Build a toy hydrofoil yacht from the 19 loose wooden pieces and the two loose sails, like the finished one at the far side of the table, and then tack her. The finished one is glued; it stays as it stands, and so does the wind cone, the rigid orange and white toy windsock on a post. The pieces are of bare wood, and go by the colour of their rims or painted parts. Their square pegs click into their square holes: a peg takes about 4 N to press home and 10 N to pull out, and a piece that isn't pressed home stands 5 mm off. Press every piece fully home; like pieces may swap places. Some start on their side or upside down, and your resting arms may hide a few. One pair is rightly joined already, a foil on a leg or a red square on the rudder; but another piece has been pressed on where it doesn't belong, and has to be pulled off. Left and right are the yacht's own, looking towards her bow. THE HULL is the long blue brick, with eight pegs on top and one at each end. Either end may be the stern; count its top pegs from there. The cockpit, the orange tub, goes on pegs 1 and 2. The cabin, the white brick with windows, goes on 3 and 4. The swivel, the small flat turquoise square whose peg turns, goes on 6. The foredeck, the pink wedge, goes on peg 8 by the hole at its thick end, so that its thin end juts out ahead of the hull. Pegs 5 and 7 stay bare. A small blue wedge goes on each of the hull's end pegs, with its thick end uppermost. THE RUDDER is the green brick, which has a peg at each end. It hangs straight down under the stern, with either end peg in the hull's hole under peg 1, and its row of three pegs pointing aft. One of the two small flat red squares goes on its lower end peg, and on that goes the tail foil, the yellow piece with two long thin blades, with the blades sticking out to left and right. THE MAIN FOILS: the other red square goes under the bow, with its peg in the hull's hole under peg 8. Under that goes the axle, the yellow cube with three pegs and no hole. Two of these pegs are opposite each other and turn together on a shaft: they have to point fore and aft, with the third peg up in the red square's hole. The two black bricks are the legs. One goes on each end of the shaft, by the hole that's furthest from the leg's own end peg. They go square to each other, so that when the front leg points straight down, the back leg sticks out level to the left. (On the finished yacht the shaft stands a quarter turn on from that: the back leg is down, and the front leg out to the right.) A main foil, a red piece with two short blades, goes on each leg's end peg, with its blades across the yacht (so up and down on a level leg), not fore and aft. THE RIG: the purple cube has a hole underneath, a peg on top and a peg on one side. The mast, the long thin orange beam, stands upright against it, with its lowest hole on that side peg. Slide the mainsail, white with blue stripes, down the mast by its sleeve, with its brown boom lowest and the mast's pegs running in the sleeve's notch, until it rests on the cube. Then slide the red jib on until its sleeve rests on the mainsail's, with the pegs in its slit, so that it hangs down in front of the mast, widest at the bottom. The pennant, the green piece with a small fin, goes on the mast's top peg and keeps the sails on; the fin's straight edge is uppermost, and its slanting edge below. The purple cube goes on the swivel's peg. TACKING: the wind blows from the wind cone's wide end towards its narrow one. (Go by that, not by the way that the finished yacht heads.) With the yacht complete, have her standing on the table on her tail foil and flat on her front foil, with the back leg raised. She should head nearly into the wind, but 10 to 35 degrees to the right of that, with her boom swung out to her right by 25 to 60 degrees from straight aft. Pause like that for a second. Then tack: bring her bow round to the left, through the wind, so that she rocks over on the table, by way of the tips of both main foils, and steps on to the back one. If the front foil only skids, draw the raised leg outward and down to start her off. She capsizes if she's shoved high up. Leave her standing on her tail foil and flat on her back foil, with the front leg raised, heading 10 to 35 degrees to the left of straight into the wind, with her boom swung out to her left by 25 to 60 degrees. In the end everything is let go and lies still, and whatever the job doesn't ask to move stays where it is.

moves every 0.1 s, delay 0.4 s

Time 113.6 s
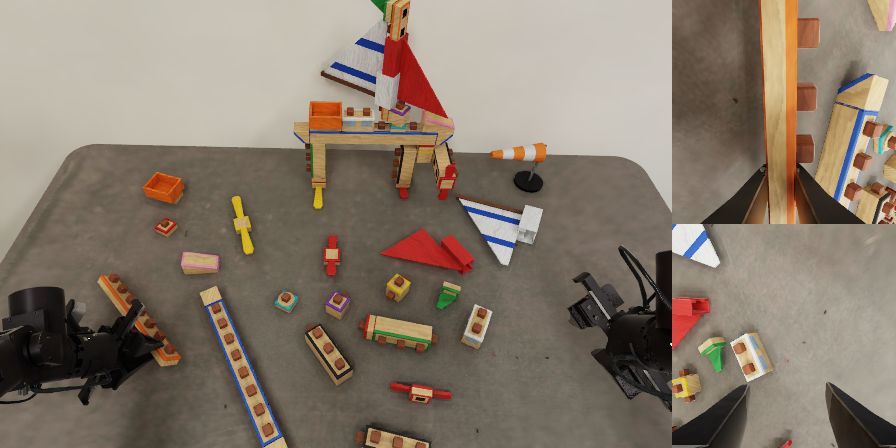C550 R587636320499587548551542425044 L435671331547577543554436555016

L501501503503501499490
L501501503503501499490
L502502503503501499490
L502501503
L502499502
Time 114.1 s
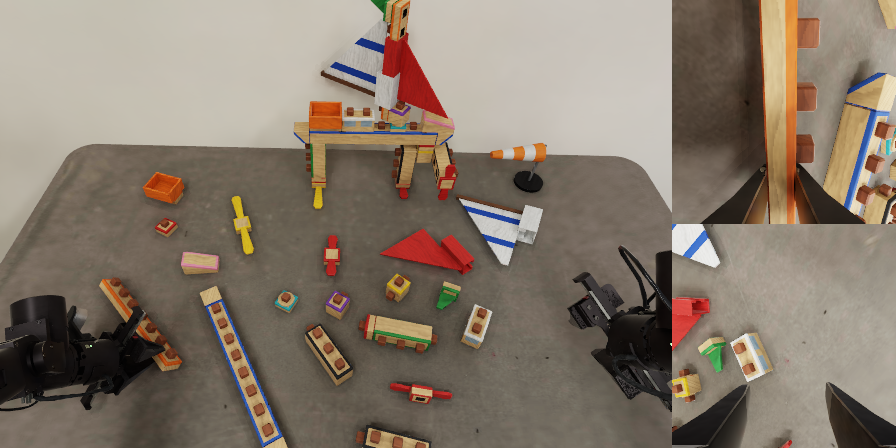C550 R587636320499587548551542425044 L435674331548576544554435554016

L502498501
L502498501
L502498501
L502498501
L502498501
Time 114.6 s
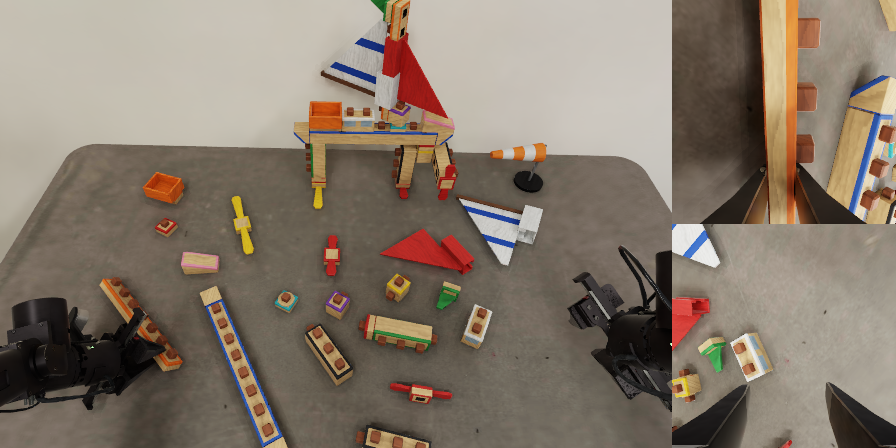C550 R587636320499587548551542425044 L435675331548575545554434553016

L501498501
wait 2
L500500501500500500514
L500500500500500500512
L500500500500500500509
hold
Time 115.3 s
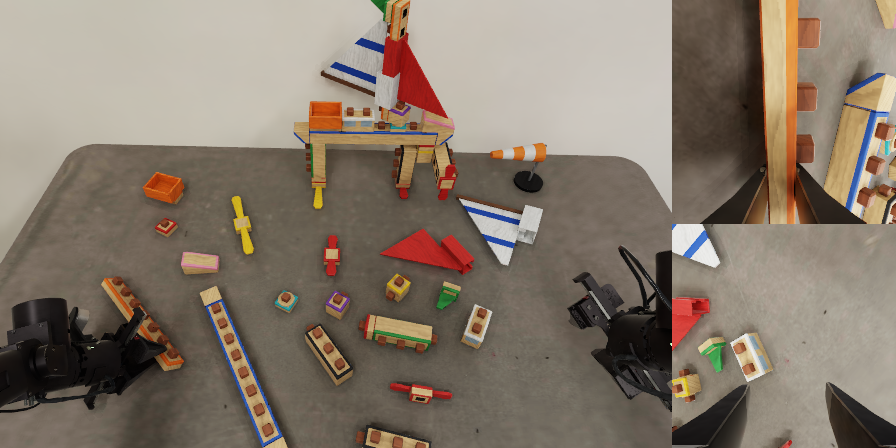C550 R587636320499587548551542425044 L435674331549574545554433552016

hold
hold
L498498498
L496496497
L495493495
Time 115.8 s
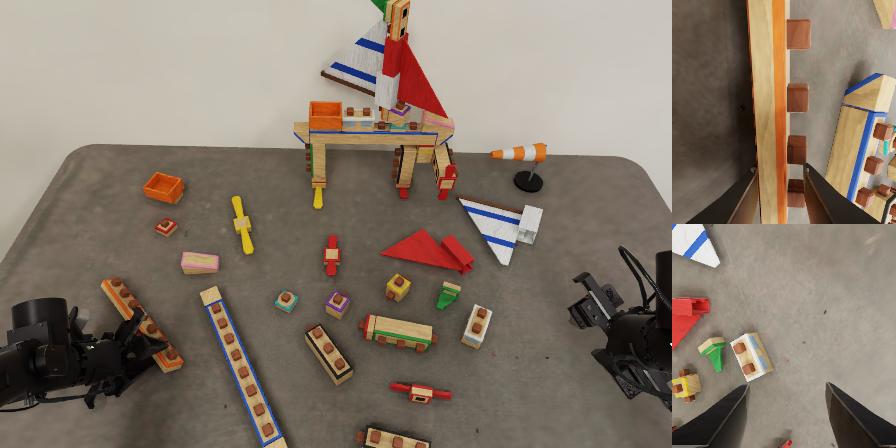C550 R587636320499587548551542425044 L436674331549574546553433552026

L495491494
L494489492
L493487491
L492486490
L492486489
L495492492
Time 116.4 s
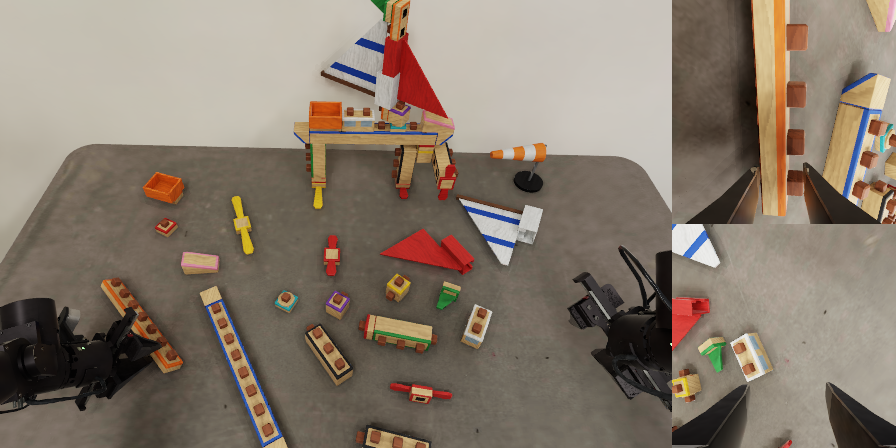C550 R587636320499587548551542425044 L433671330548574546554433552026

L499497496
L501500498
hold
hold
L501490503499500500500
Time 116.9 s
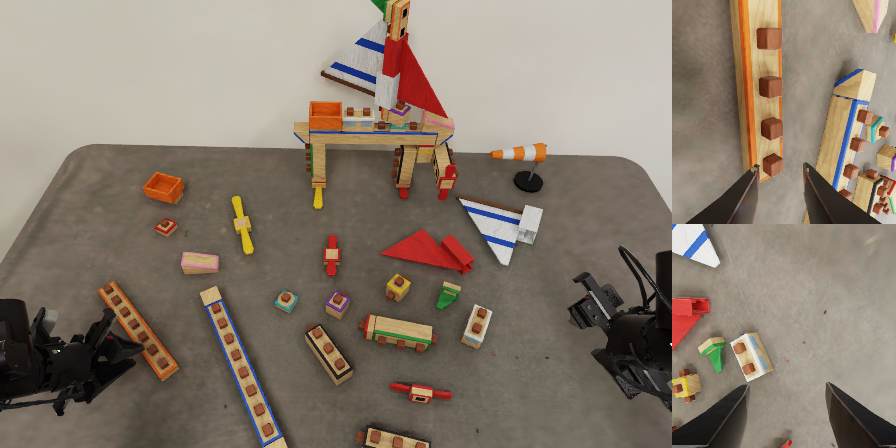C550 R587636320499587548551542425044 L430666326549574546554433552026

L501480506497500500500
L505478517492499499500
L509484524486498498500
L509491519487498498500
L511494518486497499520
L515494523484496500520
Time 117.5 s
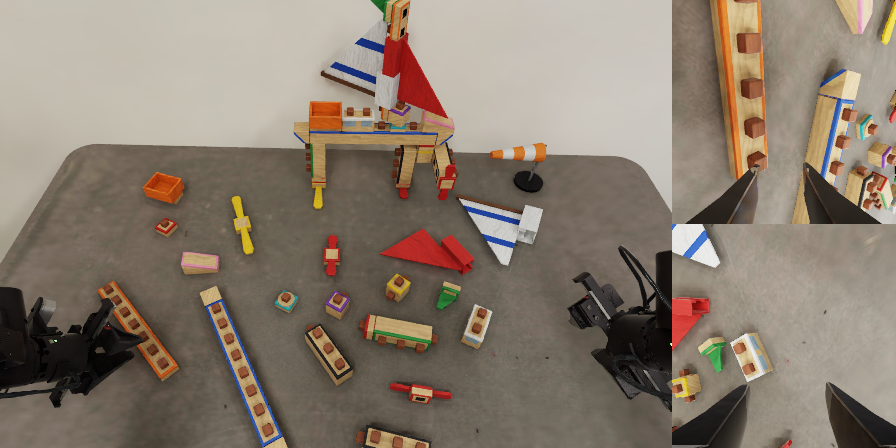C550 R587636320499587548551542425044 L431659332549576542554435554026

L516494526485497501511
L519497523484496502500
L522499522483495503500
L524499521484496503500
L526502518484495505500
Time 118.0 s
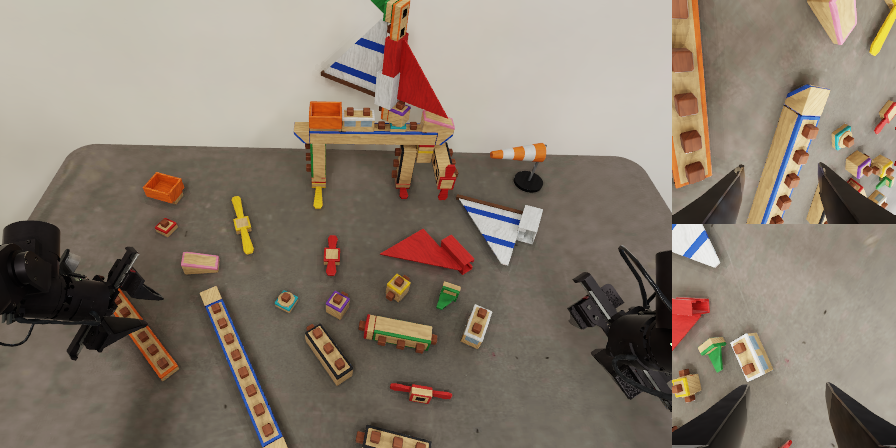C550 R587636320499587548551542425044 L438654344550583527552447567045

L528504516484495506500
L530506515485495507500
L518505507489496505500
L518507504490496506500
L523509505489496507500
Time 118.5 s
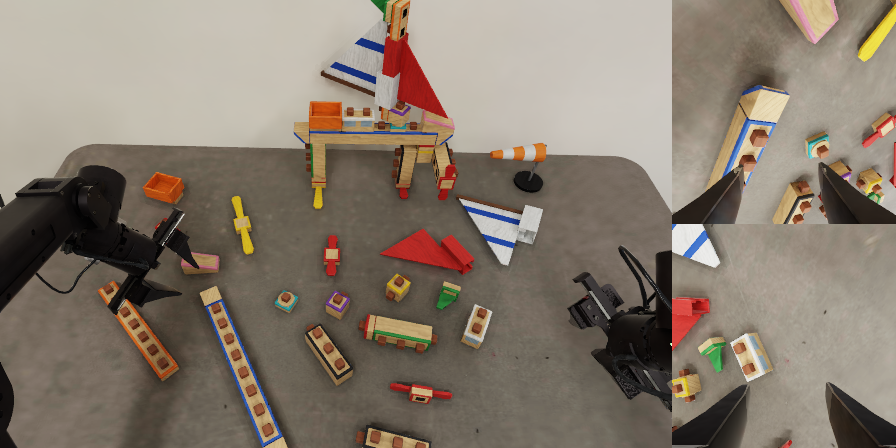C550 R587636320499587548551542425044 L450653354544589512552463577045

L531511507489497508500
L532512503489496509500
L528512500489495510500
L521511498491496508500
L516511496493496507500
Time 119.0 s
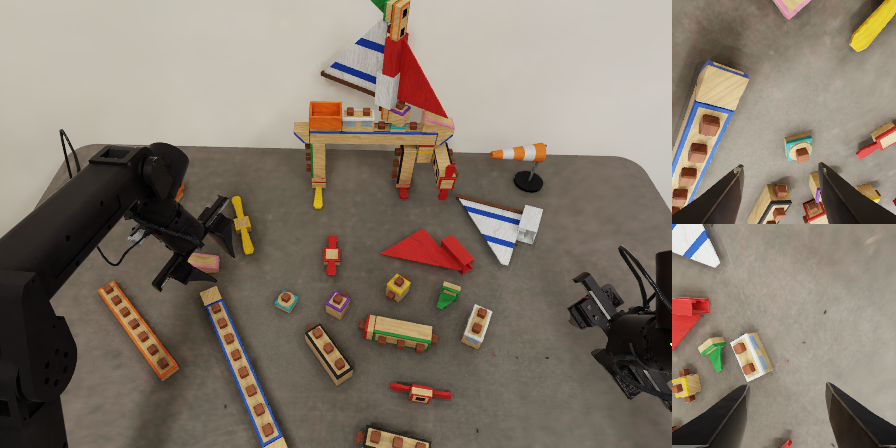C550 R587636320499587548551542425044 L464655360538593501552478582045

L512511496494497507500
L511511497495497507500
L509510496495498506500
L504507496497498505500
L501507496497498504500
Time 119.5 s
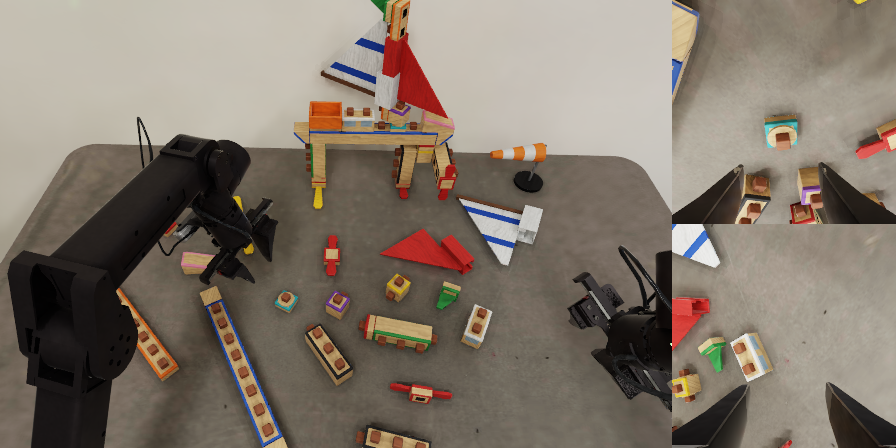C550 R587636320499587548551542425044 L476659361530595493551491586045

L500509497498498504500
L501510497498499504500
L502511497498499504500
L503511497498499504500
L501510498498499504500
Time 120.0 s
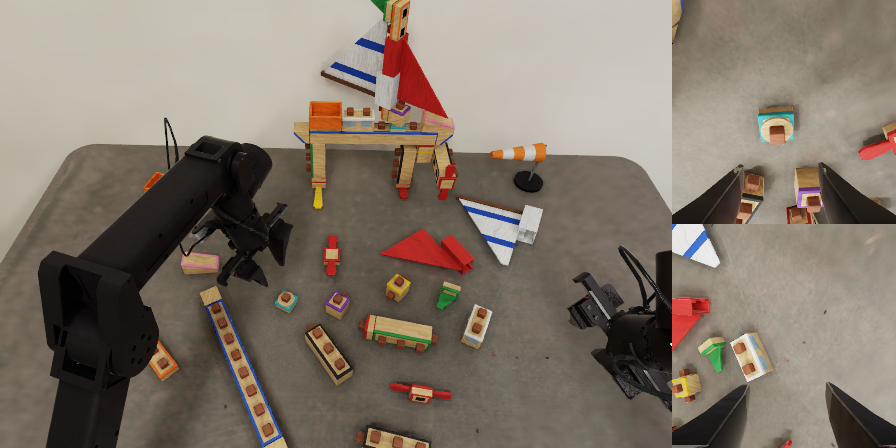C550 R587636320499587548551542425044 L480661360527596490550495587045

L499508498498499504500
L498506498498499503500
L496504498498498503500
L496504498498499503500
L496504498499499503500
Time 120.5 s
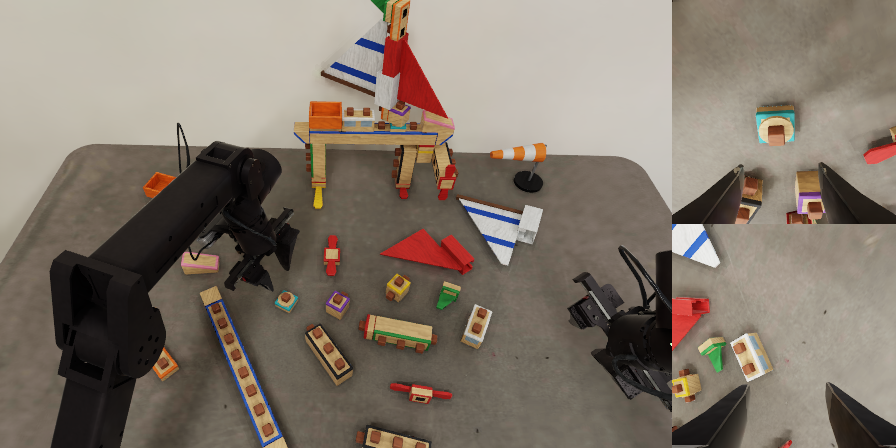C550 R587636320499587548551542425044 L482663359525596489550497586045

L496505498499499503500
L497504499
hold
hold
hold
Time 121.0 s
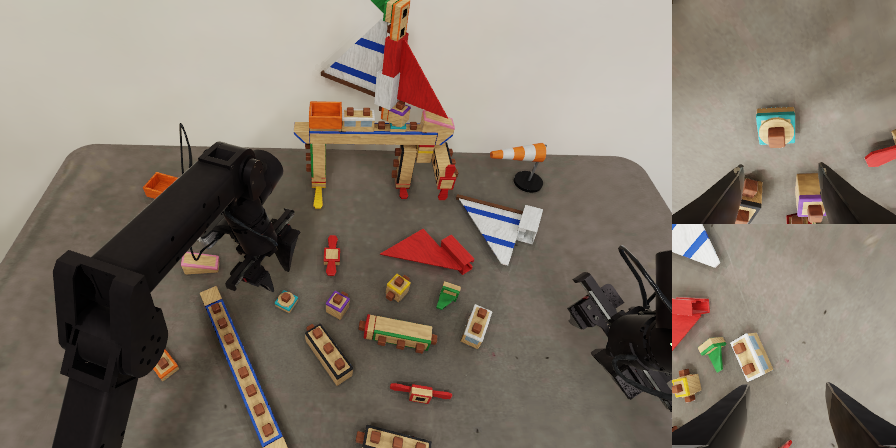C550 R587636320499587548551542425044 L482664359523597489550498587045

hold
L502508499
L503515498
L504519498
L505516500500500499500
L504511501
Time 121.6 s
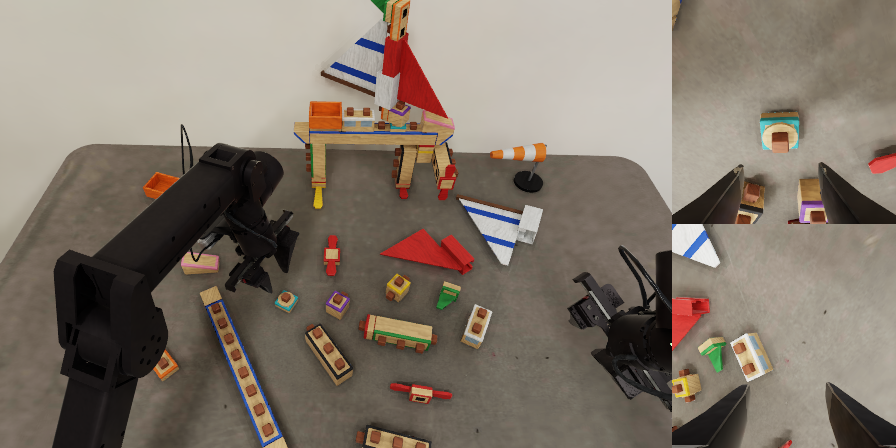C550 R587636320499587548551542425044 L481665358522597489549499587045

L504511500
L503511499
L504509500
L504508500
L504508499
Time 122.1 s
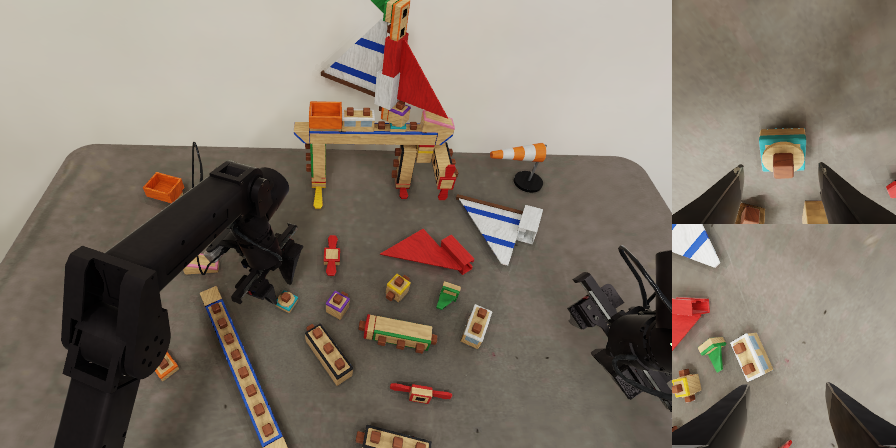C550 R587636320499587548551542425044 L483673357522597488549500587045

L503508499
L503507500
L503504500500500499460
L502501500500500500460
L501500500500499500469
